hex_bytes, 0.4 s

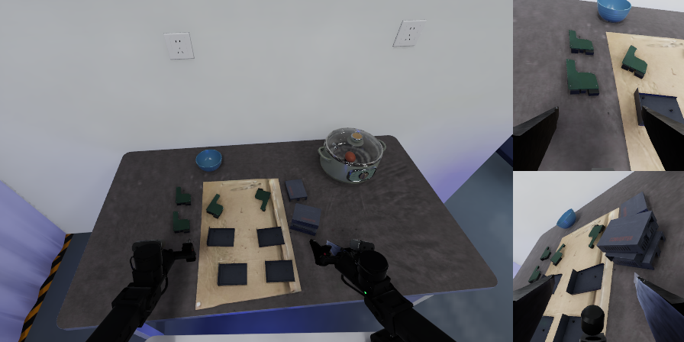R 194 715 336, -51 32 80, 74 63 22, 86. L -269 733 348, 3 54 84, 99 -12 4, 87. Camera 837, -1 74 67, 100 1 0

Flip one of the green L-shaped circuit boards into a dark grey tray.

7ED6A89779636E09C00ED8557C09AF9145E38160EC
